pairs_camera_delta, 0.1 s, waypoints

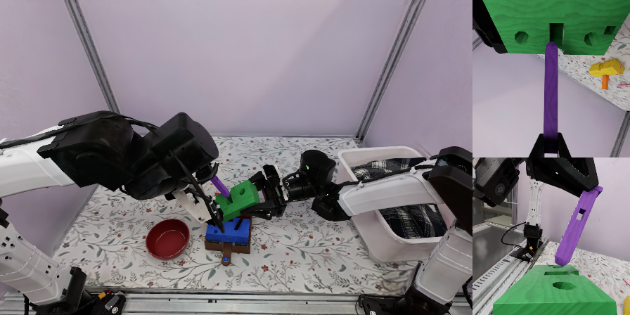R 15 101 538, -97 16 -16, -22 -75 62, 60. L -70 24 476, 29 -2 96, -83 49 26, 13. Camera 649, -1 -77 -64

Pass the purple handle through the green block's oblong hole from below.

R: position x=+0 y=+0 z=+0 rotation rx=-0.3 ry=+0.2 rz=+0.0 grip=-41 | L: position x=+2 y=+4 z=+6 rotation rx=-0.9 ry=-0.3 rz=+0.5 grip=-13
